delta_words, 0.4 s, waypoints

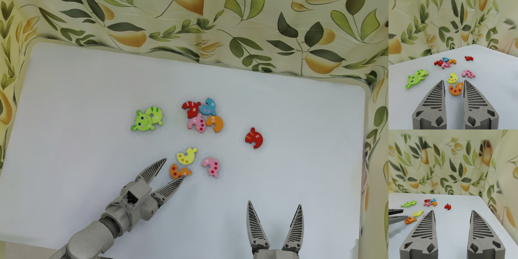R 193 1087 108, 7 38 92, 100 0 -8, 111. L -63 1186 216, 56 54 64, 75 0 -66, 60. Camera 1247, 0 96 27, 100 0 0

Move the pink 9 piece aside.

R left 50 down 35 away 41 tipnear 3 ccw 2 close 20 L left 68 up 3 near 17 tipaway 1 ccw 8 tipright 1 open 2
